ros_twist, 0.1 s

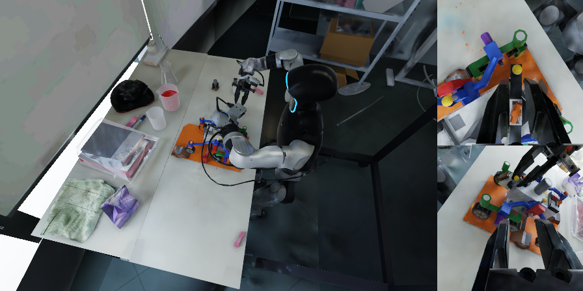R 225 -153 172, 12 89 -44, 85 14 50, 25. L 228 -34 135, -30 -39 -87, -80 60 1, 11. Camera 200 532 902, 9 -53 -85, -99 -16 0

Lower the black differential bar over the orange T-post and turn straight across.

right_twist: {linear: {x: 0.000, y: 0.000, z: 0.000}, angular: {x: 0.00, y: 0.00, z: 0.00}}
right_gripper: {position: 0.026}
left_twist: {linear: {x: 0.017, y: -0.008, z: -0.006}, angular: {x: -0.04, y: 0.02, z: 0.70}}
left_gripper: {position: 0.000}
